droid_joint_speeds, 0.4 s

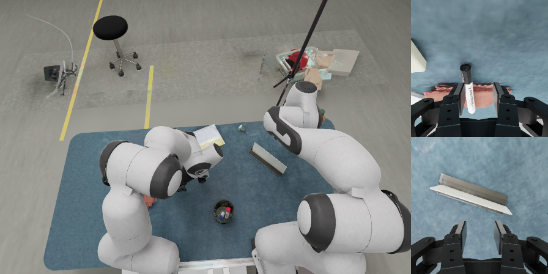R joints 3 -17 -13 -143 -5 126 -23, 428 -327 255, 0 0 -100, -48 -88 0, 32. L joints -15 17 -15 -143 41 116 -27, 323 188 53, -17 71 -69, -98 -17 6, 32. Camera -108 28 1192, 52 -2 -85, -7 -100 -2

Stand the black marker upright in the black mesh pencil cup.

[0.00, 0.00, 0.00, 0.00, 0.00, 0.00, 0.00, 0.62, -0.02, 0.00, 0.02, 0.00, -0.01, 0.01, 0.01, 0.62]
